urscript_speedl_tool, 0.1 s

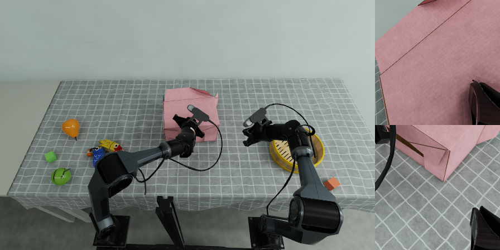R 213 745 475, -45 73 52, 76 1 65, 0. L -8 780 564, 5 56 82, 81 46 -36, 0. Camera 939, -2 82 57, 100 2 0

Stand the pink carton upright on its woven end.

speedl(in_tool([0.000, 0.000, 0.000, 0.00, 0.00, 0.00]), a=5) # right
rq_move(255) # right
speedl(in_tool([-0.029, 0.027, -0.059, 0.00, 0.00, 0.00]), a=5) # left
rq_move(255) # left
